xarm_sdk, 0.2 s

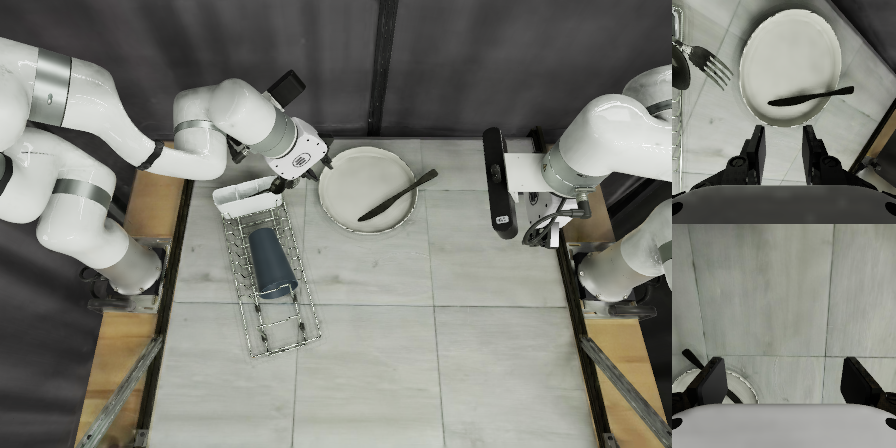R 20 -264 287, 4 -4 -100, -100 0 -4, 89. L 151 112 230, 18 -41 -90, 47 -77 44, 32. Camera -310 73 984, 41 0 -91, 1 -100 0
right.set_servo_cartesian([20.1, -263.7, 286.6, -177.8, -2.6, -90.2])
right.set_gripper_position(850)
left.set_servo_cartesian([151.5, 112.0, 230.4, 153.8, 3.0, 29.8])
left.set_gripper_position(306)

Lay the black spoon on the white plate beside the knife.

left.set_servo_cartesian([149.7, 150.8, 237.2, 156.5, 12.3, 46.7])
left.set_gripper_position(420)
